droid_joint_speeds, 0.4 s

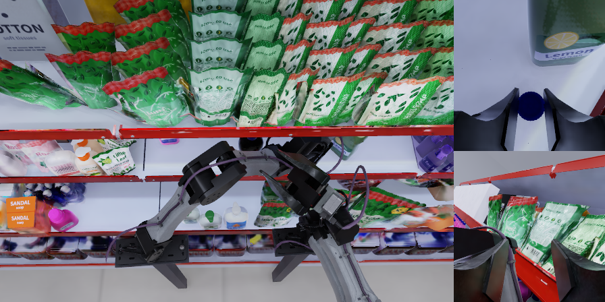R joints 15 7 7 65 -36 14, 88 -95 392, 17 66 73, 64 -64 43, 52. L joints -64 130 83 18 -5 -2, 280 -299 44, 47 -74 -48, -85 -53 -1, 29. Camera -232 28 1178, 42 -3 -91, -7 -100 0

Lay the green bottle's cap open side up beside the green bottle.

[0.00, 0.00, 0.00, 0.00, 0.00, 0.00, 0.40, -0.01, 0.02, 0.01, 0.02, -0.01, -0.01, 1.00]
